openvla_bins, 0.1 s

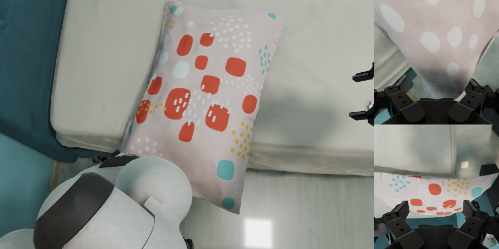R 385 -64 748, -58 9 81, -22 94 -26, 85. L -227 152 1035, -1 2 100, 58 82 -1, 85. Camera 1000, 0 -30 -95

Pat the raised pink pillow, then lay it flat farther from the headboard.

128 128 128 128 128 128 255 128 123 116 128 128 128 254
